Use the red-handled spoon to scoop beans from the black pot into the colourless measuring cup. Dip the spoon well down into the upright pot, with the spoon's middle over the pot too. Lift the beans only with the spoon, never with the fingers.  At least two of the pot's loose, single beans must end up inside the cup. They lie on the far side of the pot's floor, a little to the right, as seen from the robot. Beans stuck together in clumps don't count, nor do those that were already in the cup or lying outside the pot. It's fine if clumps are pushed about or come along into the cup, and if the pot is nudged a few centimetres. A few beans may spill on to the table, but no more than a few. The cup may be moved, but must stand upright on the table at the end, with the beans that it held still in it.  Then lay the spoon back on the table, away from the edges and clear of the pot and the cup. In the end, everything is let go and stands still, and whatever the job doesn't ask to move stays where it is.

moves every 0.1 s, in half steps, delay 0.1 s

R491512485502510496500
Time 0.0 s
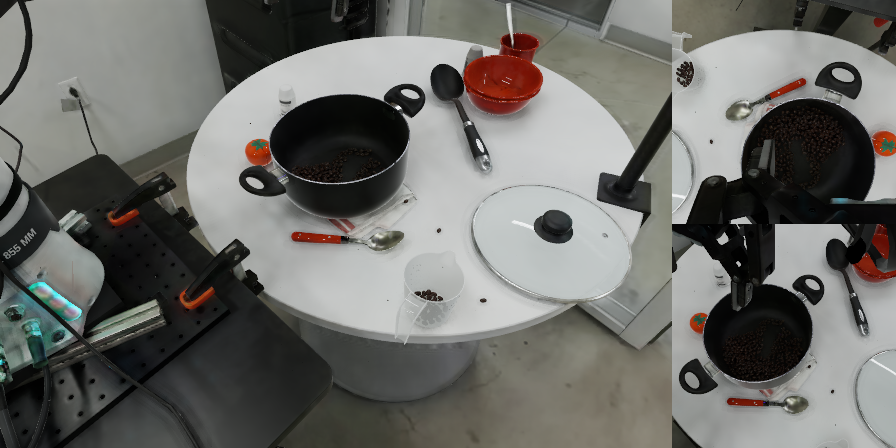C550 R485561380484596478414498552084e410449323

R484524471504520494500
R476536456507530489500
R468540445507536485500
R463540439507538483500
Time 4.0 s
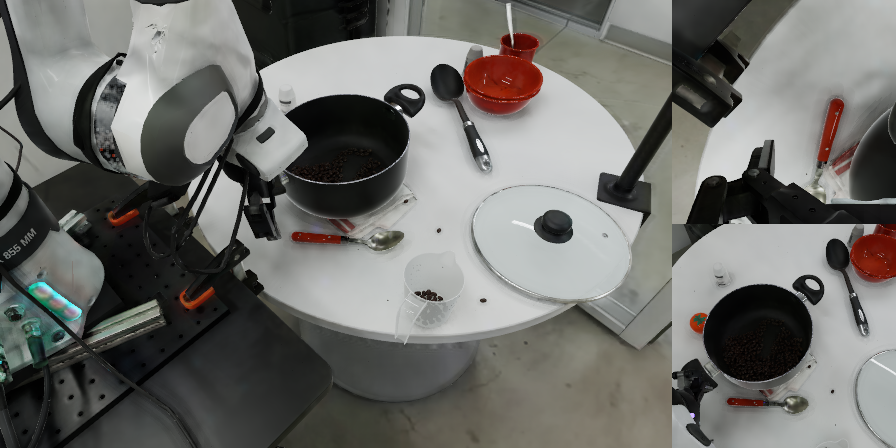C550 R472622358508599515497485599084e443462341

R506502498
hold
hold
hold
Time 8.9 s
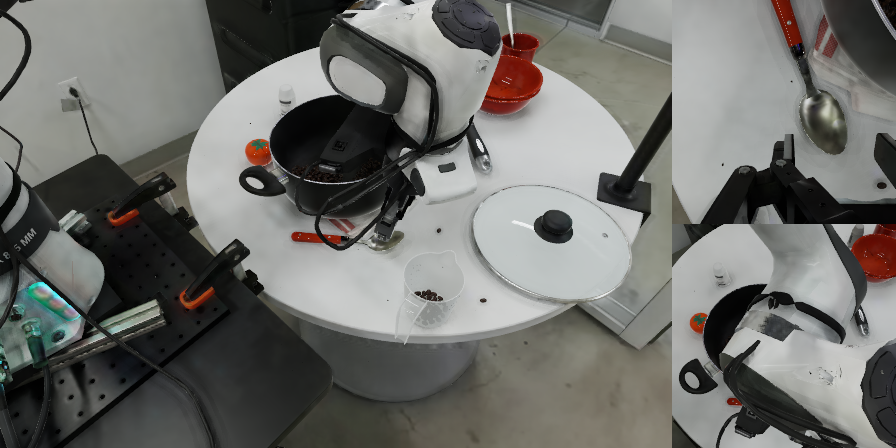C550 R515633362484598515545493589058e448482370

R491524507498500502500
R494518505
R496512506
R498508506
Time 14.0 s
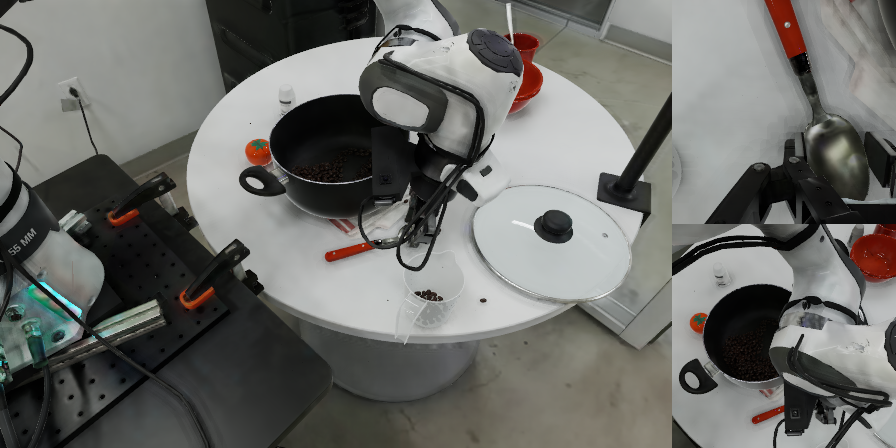C550 R525648369481598507504493600044e456498374

R518498497498468506490
R516498495498474506490
R514500495496476506490
R514504495496478506490
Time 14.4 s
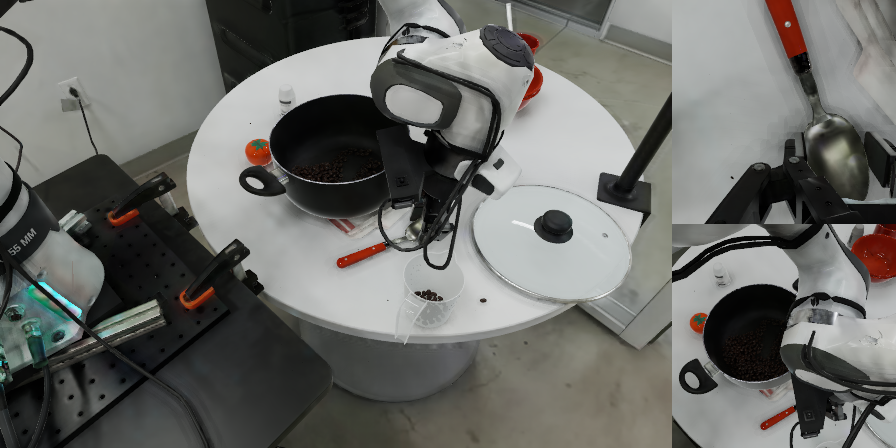C550 R528648370481598505491493599044e458500374

R514506497496476506490e512518497
R510506495496482506490e512514497
R504506494496488506490
R500506494498492506490
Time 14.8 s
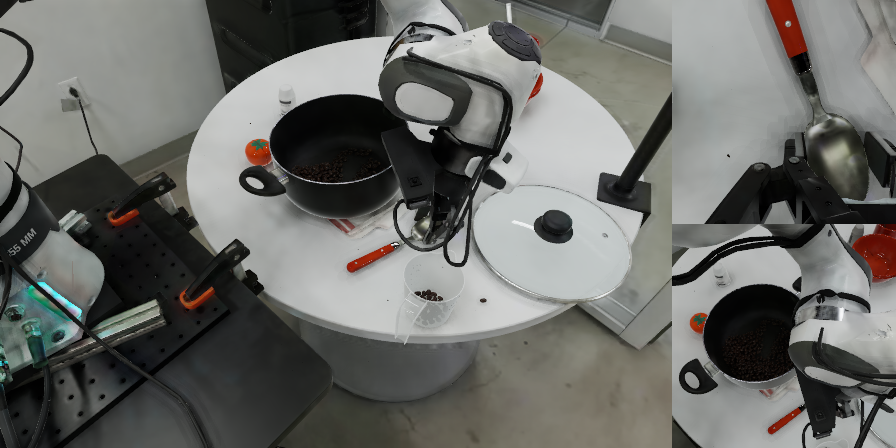C550 R530648370480598503483494598044e458501374

R497504494498494506490
R495506494498494506490
R495506494498496506490
R494506496498496506490
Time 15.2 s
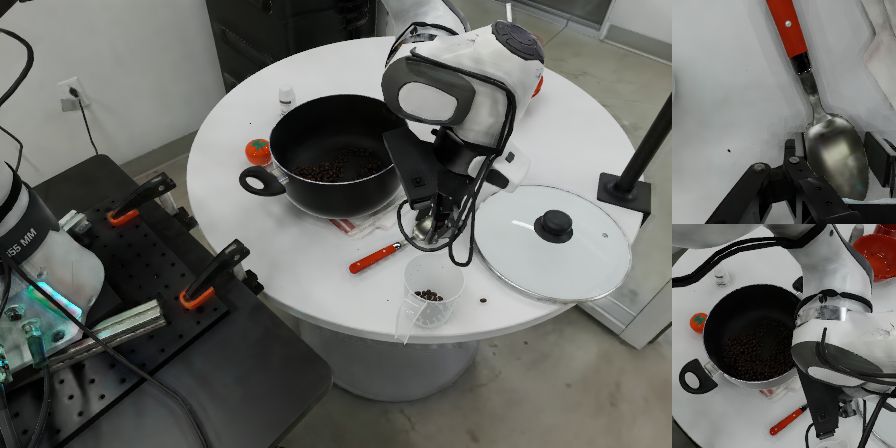C550 R530648370480598502481494598044e459501373

R494506496
R496506496
R496506496
R496506496
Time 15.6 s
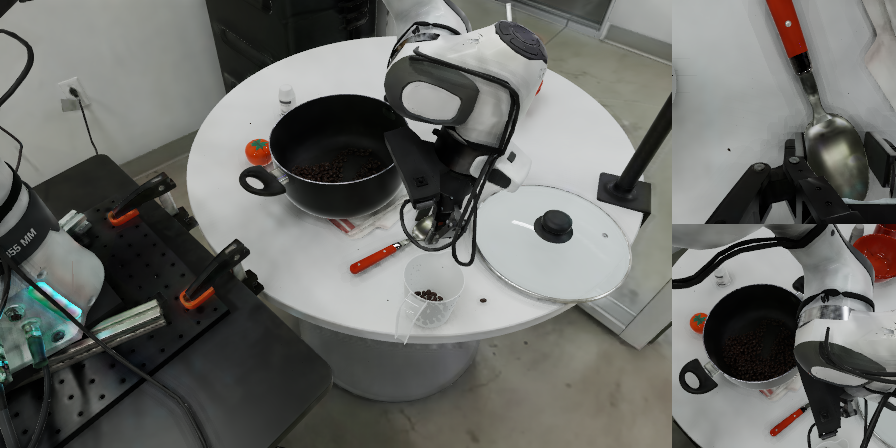C550 R530648370479598502480494598044e459501373

R496506496498500502514
R496506496498500502514
R496506496498500502514
R496504496498500502509
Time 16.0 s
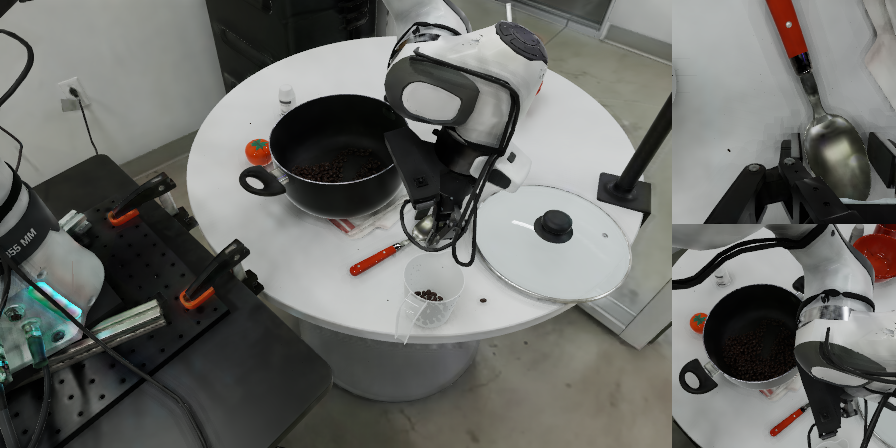C550 R530648370478598502480494598053e459501373

R496502496
R498500496
R498500496
R498500496
R498500496
R498500496
R498500496
R500488496
R504474496
R480440480506514495500
R457408464513528487500
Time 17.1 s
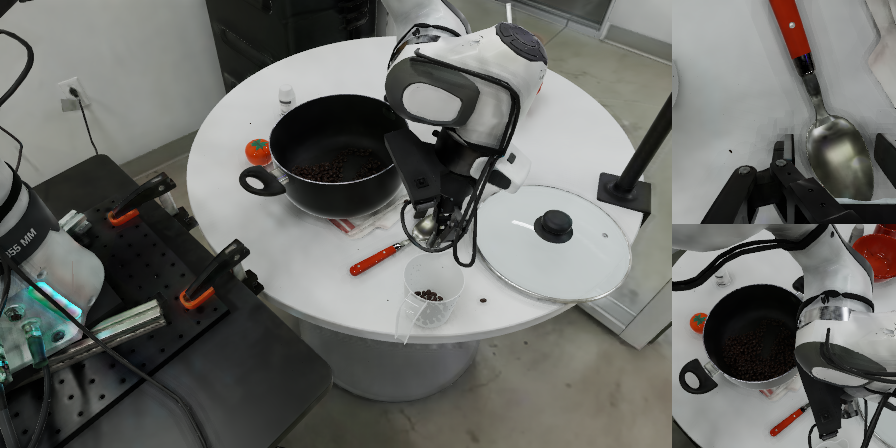C550 R530648369478598501479494598058e459500373

R424382454520536478500
R394364451526536472500
R400386468520526478492
R390406475516514479492
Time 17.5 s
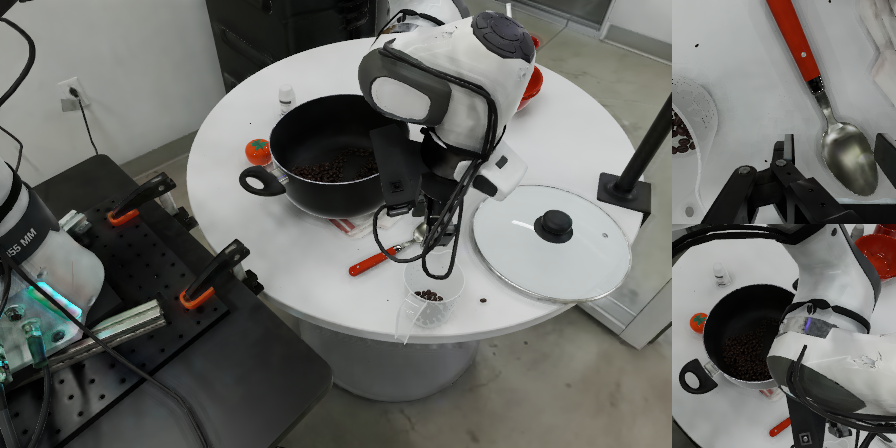C550 R526639362488599510493489599057e455489368

R387428479512506477493
R393444479510502475500
R396468471504492474500
R408482468498484474500
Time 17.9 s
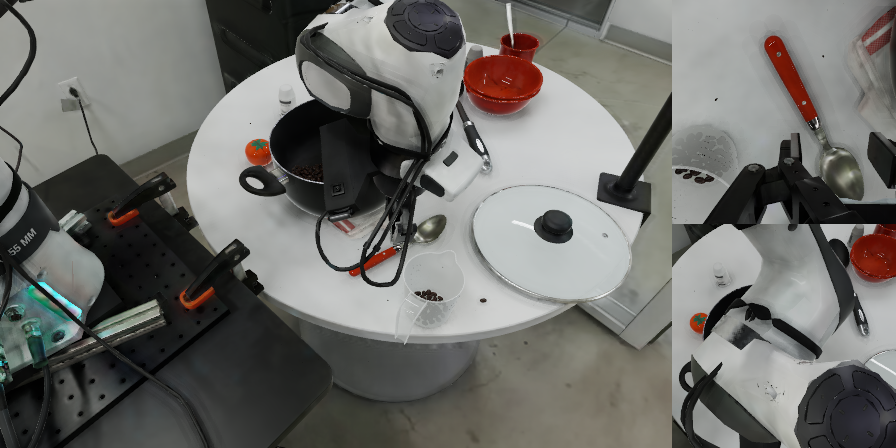C550 R514631359499599517495483598049e448476362

R424490470496484478500
R444500469492480481500e492480481
R462502471491478485500e497490490
R474502472489478487500
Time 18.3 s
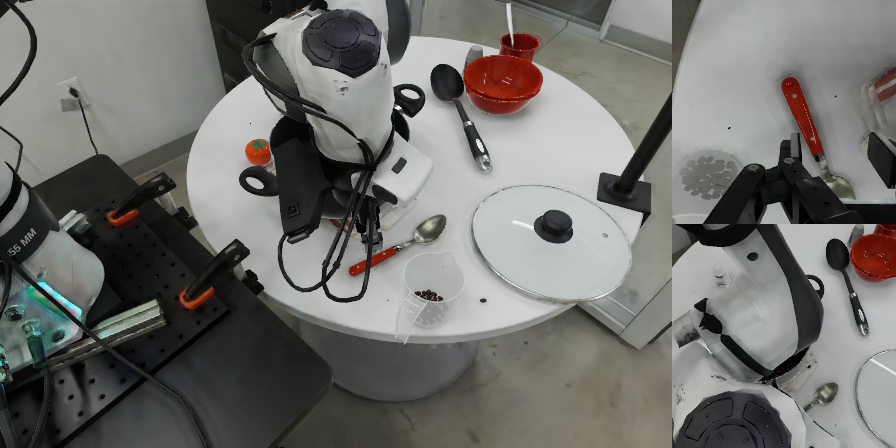C550 R505633356508599515483486598049e446474361

R482502470489480489500
R484506473489478489500
R484508475487476491500
R488508475485474491500
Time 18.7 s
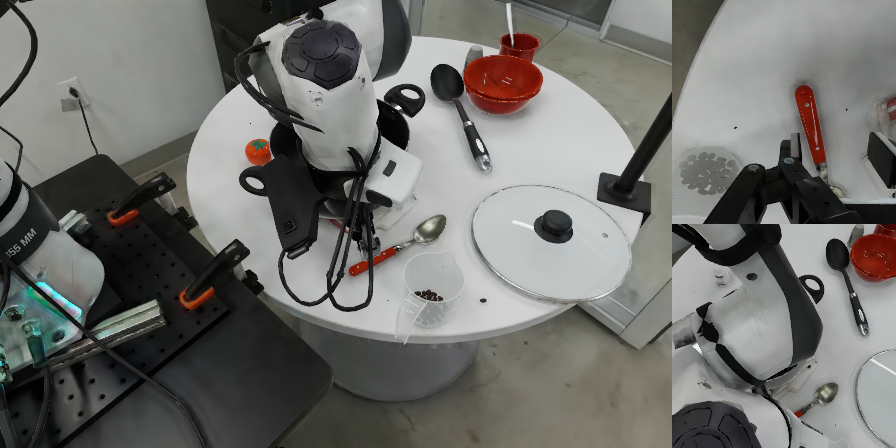C550 R503635354510599514471490595049e447475362

R492504479485478491500
R489502483485470491500
R487500483483462491500
R489496485485470493500
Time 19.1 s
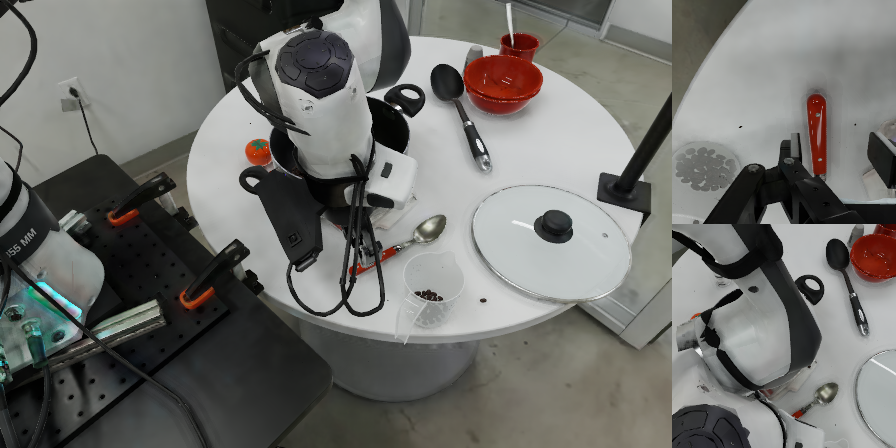C550 R501638352511599511457494590049e448477363

R493492483489484493500
R497488484491494493500
R499486484493498493500
R501486484492500495500
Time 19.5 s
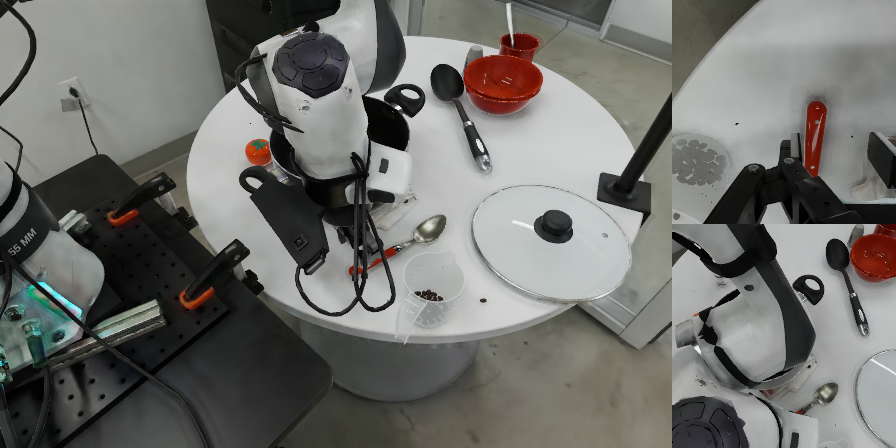C550 R500639352511599510448497585049e448478365

R499486484492502495500
R497488488494502496500
R495490494
R492494495
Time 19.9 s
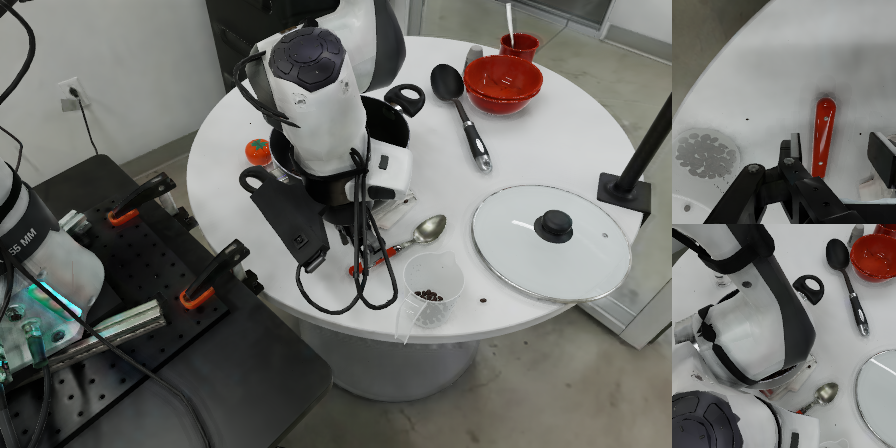C550 R501637351513599507448501585049e447478366

R492496497
R496496498
R498496500
R500496502
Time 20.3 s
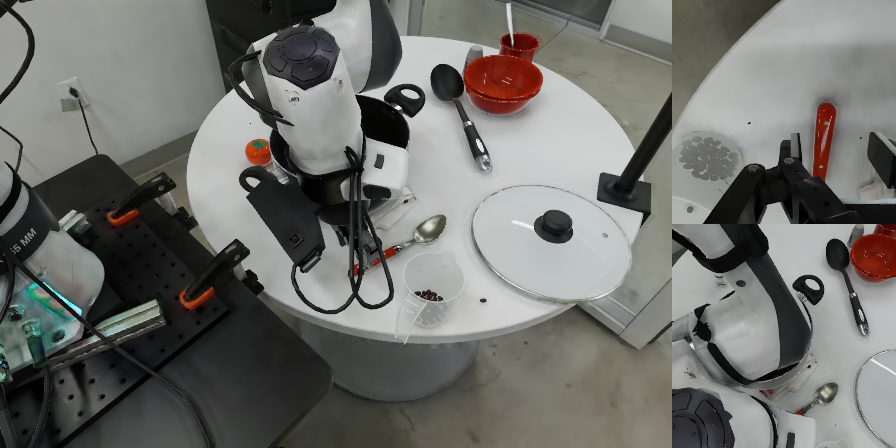C550 R500637350513599506448502585049e446478366

R500496502
R500496504
R500496504
R500496504
R500496502
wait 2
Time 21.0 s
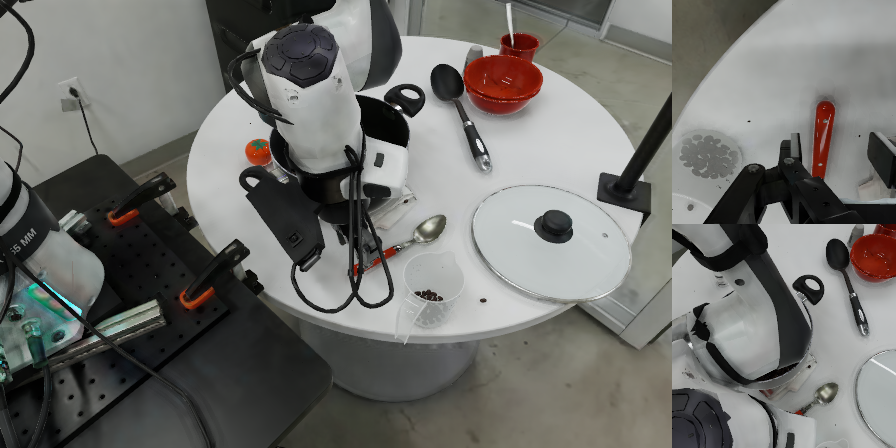C550 R500637350514599506448502585049e446477366

hold
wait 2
R504522500
R506540502502502500500
R508556503
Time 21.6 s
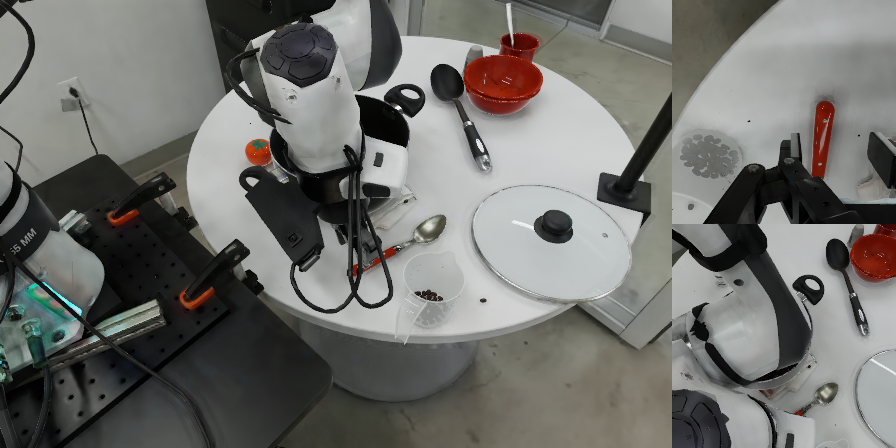C550 R500637350514599507448502586049e446477366

R512570505
R514572505500502500500
R514568505
R512558505
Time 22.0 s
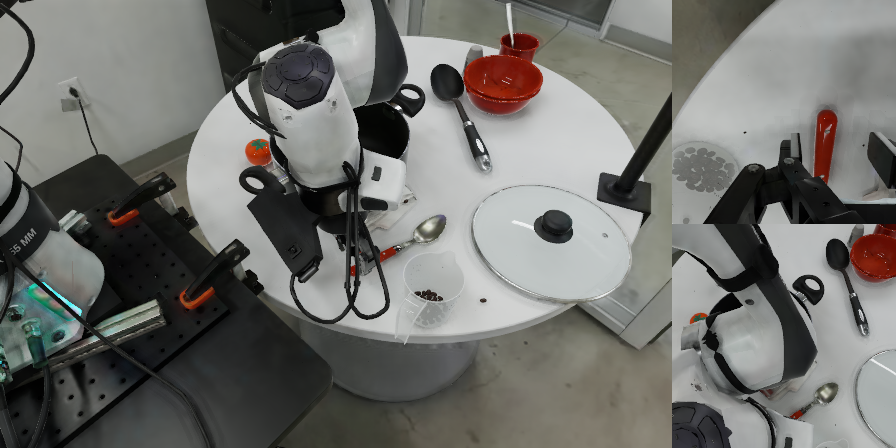C550 R500642350514599508450501586049e448481368

R512546505
R510536505498500500460
R510528505500500500460
R507524507500500500460
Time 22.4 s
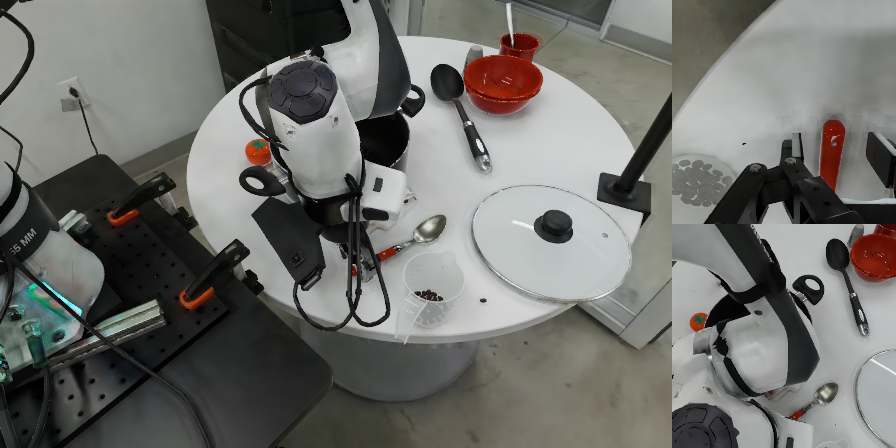C550 R501646350515599507450501587043e449485371

R505522506500500502462
R505522506500500502472
R504522504500500502481
R504520504500500502485
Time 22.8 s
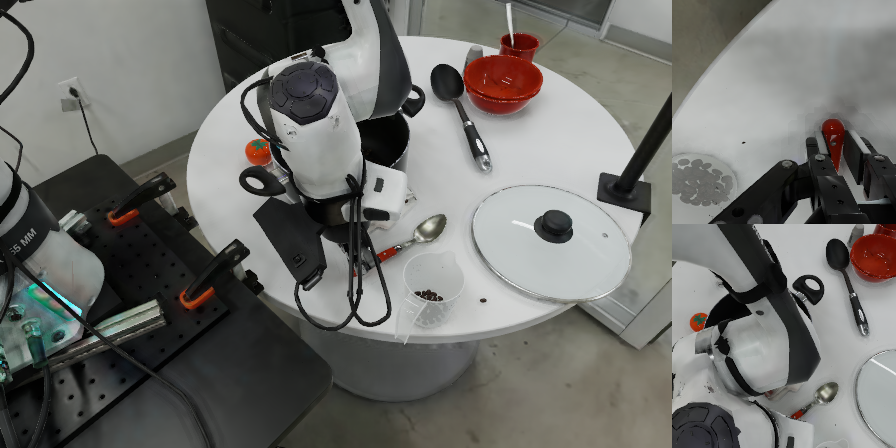C550 R501646351515599507450501587015e450486371

R502520504500500502485
R502520504500500502485
R502520504
R502520502
R502520502
R502520502
R510492499496504506490
R518466495493506511490
R530426502499510514490
R537390513505512514490
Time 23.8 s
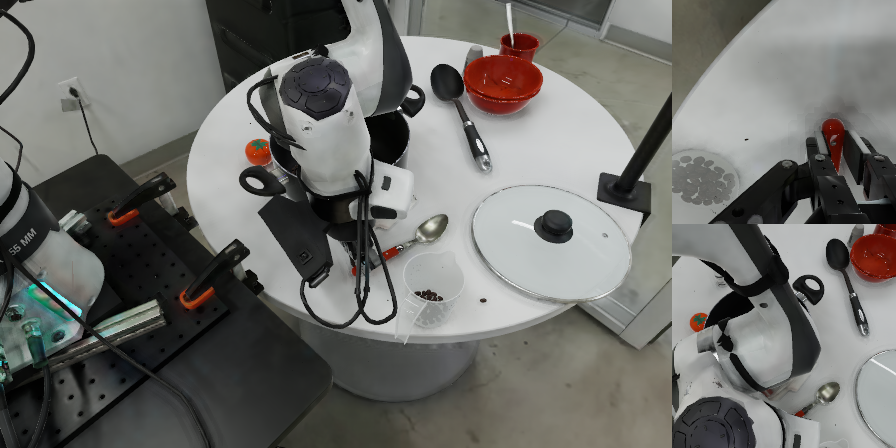C550 R503645350511599505450501587015e450484370

R534364529505516512490
R521348540503518510490
R493354566499524516490
R467364588496530522490
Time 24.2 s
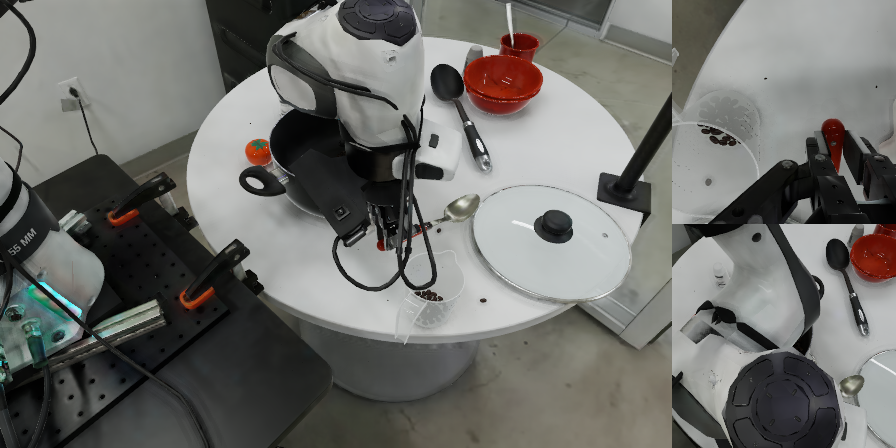C550 R513629353506600504455499589015e445474362

R445384608492536527490
R434398615489540531490
R435418603490538529490
R446432590490536527490
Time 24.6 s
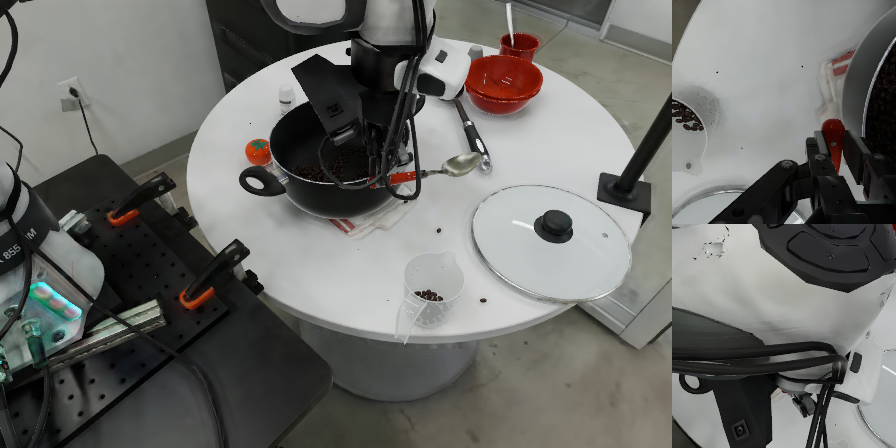C550 R508612369495600502469497595015e431465361

R458444571490532523490
R461448565490532523490
R459446565490530523490
R461448563490528523490
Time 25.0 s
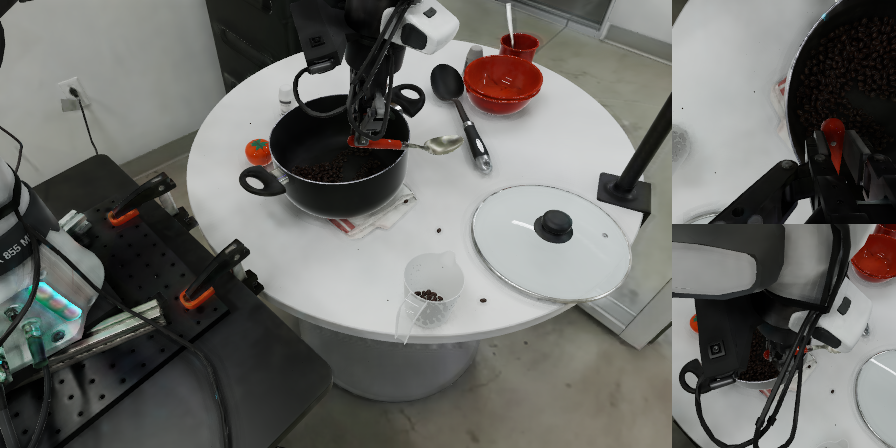C550 R502605382483599501484496599015e425463361

R457446565488528523490
R453442564488530523490e489490487
R455446559488528521490e491490487
R451444558488528521490
